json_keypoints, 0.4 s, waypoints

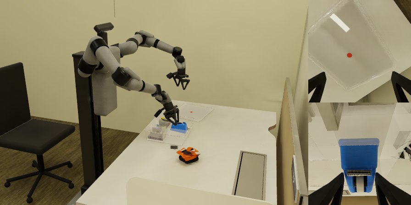R 444 43 84, 45 1 -89, 0 100 1, 43. L 362 413 196, 0 0 -100, -71 70 0, 89. Camera 943 -1638 850, -34 88 -34, 93 36 0
{"right": {"points": [389.1, 41.8, 190.6, 443.4, 11.2, 83.4, 443.6, 73.8, 83.9]}, "left": {"points": [361.3, 413.1, 316.0, 322.8, 451.3, 195.8, 400.9, 374.8, 196.2]}}

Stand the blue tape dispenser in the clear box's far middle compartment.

{"right": {"points": [389.3, 43.3, 177.6, 443.8, 18.5, 70.5, 443.9, 69.5, 70.8]}, "left": {"points": [361.3, 413.2, 316.0, 322.8, 451.5, 195.8, 400.9, 375.0, 196.2]}}
